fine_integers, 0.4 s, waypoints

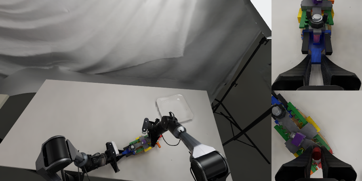R 272 -110 98, 6 34 -94, 98 -18 0, 14. L 172 38 34, 42 -69 -58, -86 -51 -2, 18. Camera -70 -37 919, 64 3 -77, 9 -100 3
27166,-11033,9827,-22181,-18536,-3851,1392,17198,3812,3412,21376,-12234,11062,1801

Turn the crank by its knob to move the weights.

24332,-12217,9633,-22236,-18646,-3779,0,17429,4024,3352,21790,-11854,10955,292
